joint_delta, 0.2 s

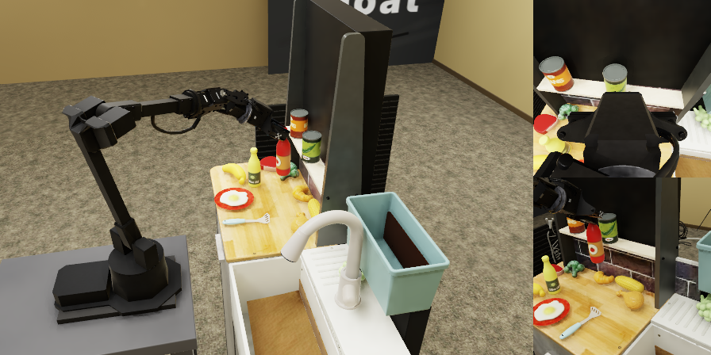R joints 41 -11 24 -44 36 60, 316 179 225, 81 15 -57, 17 -99 -2, 16. Camera 126 -692 661, 15 84 -53, 98 -18 -1

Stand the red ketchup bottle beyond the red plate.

R532540520463448538484
